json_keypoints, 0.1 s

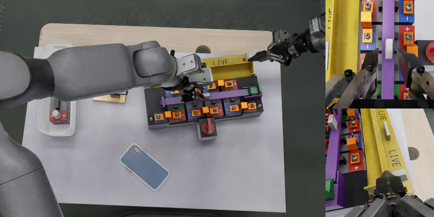R 569 -196 111, -7 76 -65, 100 9 0, 0. L 457 -55 125, 7 -48 -87, -99 -16 1, 25. Camera 108 43 1230, 26 1 -97, 4 -100 0
{"right": {"points": [576.9, -287.3, 188.9, 558.9, -197.1, 111.1, 578.9, -195.4, 111.1]}, "left": {"points": [448.6, 2.2, 230.5, 435.0, -59.0, 125.6, 479.8, -51.6, 125.3]}}

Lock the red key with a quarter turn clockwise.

{"right": {"points": [546.4, -275.7, 215.8, 527.3, -200.2, 124.1, 547.1, -197.7, 124.1]}, "left": {"points": [486.2, 6.2, 248.8, 472.3, -53.1, 142.9, 517.5, -45.7, 142.7]}}
